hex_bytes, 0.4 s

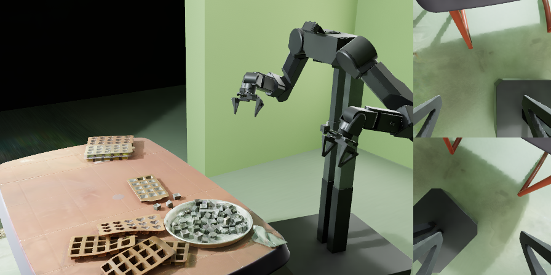R 183 659 2139, -20 89 -41, -90 0 44, 99. L 450 652 1562, -42 89 -15, -32 0 95, 100. Base. Camera 810, 0 34 94, 100 0 0

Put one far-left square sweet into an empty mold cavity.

8008008008008008000288008008008008008000179077C6800
